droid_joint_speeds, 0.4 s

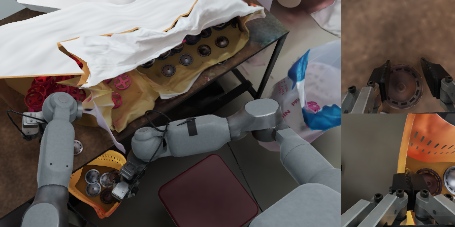R joints -1 79 -56 76 16 -21 -51, 398 222 -70, -13 57 -81, 89 42 16, 3. L joints -21 -64 65 -51 -151 -8 -81, 684 348 12, 17 42 -89, 93 -37 1, 39. Camera 115 174 1124, 36 -23 -91, -53 -85 0

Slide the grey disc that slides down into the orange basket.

[0.01, 0.00, -0.01, 0.00, 0.00, 0.00, 0.00, 1.00, 0.04, -0.02, -0.08, -0.30, 0.10, -0.11, -0.10, 0.63]
